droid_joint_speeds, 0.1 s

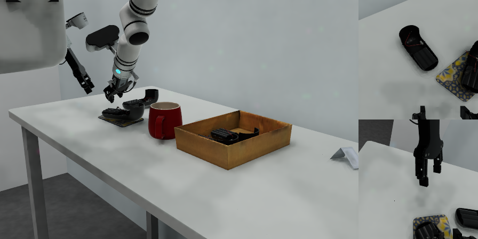R joints 79 117 -175 -51 -1 2 66, 358 191 77, 26 69 -67, 94 -3 34, 26. L joints -10 -65 125 87 -84 -38 30, 348 328 84, 37 -29 -88, -61 -80 0, 62. Camera -302 -812 362, 65 71 -29, 74 -68 0

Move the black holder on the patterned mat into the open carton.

[0.21, -0.15, -0.02, -0.58, 0.72, 0.72, 0.10, 0.59, 0.00, 0.00, 0.00, 0.00, 0.00, 0.00, 0.00, 0.00]
